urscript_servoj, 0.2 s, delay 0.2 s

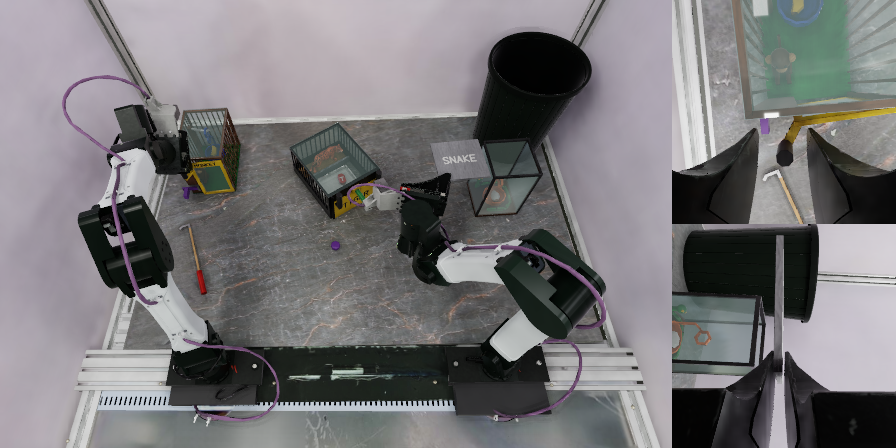R joints 41 91 33 54 57 -88, 361 -207 213, 96 -28 -3, 4 2 100, 6. L joints 18 107 87 -28 13 16, 469 426 153, 68 -2 -73, -4 -100 -2, 36. Camera -176 1 949, 50 4 -86, 0 -100 -4
servoj([0.7109, 1.5907, 0.5690, 0.9396, 1.0001, -1.5419]) # right
rq_move(237) # right
servoj([0.3094, 1.8721, 1.5100, -0.4839, 0.2279, 0.2725]) # left
rq_move(147) # left

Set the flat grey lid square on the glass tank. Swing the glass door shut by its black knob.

servoj([0.4729, 1.4189, 0.4092, 0.9330, 0.7258, -1.5826]) # right
rq_move(255) # right
servoj([0.3226, 1.8505, 1.5200, -0.5083, 0.2829, 0.2926]) # left
